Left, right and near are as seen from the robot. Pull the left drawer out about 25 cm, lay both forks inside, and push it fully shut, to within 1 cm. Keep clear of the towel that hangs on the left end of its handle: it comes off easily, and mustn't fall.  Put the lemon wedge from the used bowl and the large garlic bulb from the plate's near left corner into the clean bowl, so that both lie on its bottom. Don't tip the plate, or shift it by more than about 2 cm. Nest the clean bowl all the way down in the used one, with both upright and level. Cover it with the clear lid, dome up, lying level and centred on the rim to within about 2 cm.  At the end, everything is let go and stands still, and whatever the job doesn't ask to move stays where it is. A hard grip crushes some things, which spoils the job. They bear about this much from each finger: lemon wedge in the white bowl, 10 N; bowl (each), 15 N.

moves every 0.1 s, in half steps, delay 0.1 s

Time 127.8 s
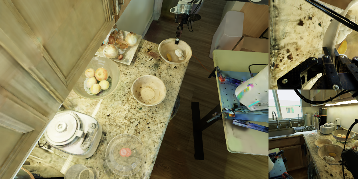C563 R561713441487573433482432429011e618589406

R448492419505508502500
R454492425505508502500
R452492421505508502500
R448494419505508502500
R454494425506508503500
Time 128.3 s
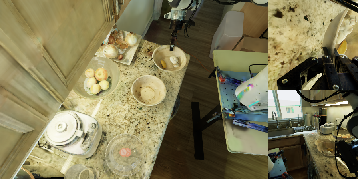C563 R551712428489574434481433428011e616586400

R452494421505508502500
R451494420505508502500
R457494426505508502500
R453494423505508502500
R452496421505508502500
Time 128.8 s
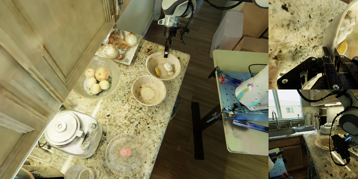C563 R541712414490575435481434427011e613584394

R457496427505508502500
R457496426505508502500
R455496422505508502500
R458496429505508502500
R457496426505508502500
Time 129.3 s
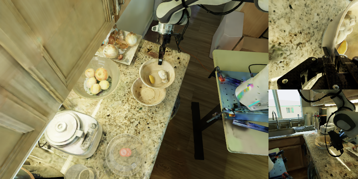C563 R531712401491576436480435427011e610583389

R455496427505508502500
R459496431504508503500
R469510444509508500500
R477522460513508500500
R485530472515508499500
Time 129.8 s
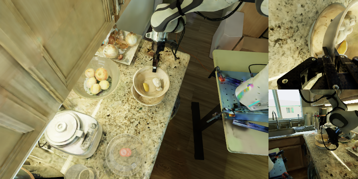C563 R523713389491578438479437425011e608583385

R495534482515506499500
R503536492513506500500
R506534499511504499500
R508532503511504499500
R509530504511504499500
